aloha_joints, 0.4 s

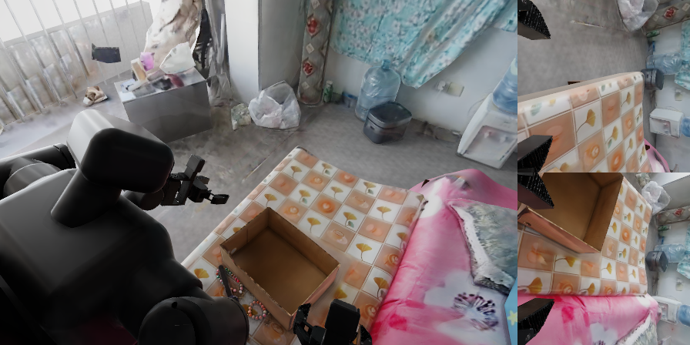R joints 56 -8 -47 -160 -28 48 30, 266 -339 240, 78 19 -59, 24 -97 -1, 82. L joints 10 11 0 -124 10 54 -4, 480 216 108, 80 -14 -59, -16 -99 3, 82. Camera -53 -360 963, 57 43 -70, 60 -80 0
[0.170, 0.186, 0.001, -2.165, 0.177, 0.940, -0.076, 1.00, 0.979, -0.136, -0.814, -2.787, -0.493, 0.833, 0.522, 1.00]

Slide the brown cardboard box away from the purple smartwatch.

[0.170, 0.186, 0.001, -2.165, 0.177, 0.940, -0.076, 1.00, 0.925, -0.432, -0.659, -2.902, -0.427, 1.113, 0.425, 0.53]
